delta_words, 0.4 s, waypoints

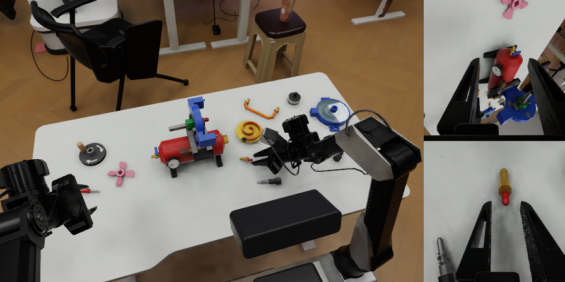R 145 780 467, -74 64 19, 31 7 95, 27. L -287 606 256, 2 85 53, -39 -48 78, 46. Camera 805, 0 82 57, 100 0 0

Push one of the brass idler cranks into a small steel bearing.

R left 10 down 8 away 4 tipaway 0 close 1 L up 1 near 1 tipaway 0 open 1
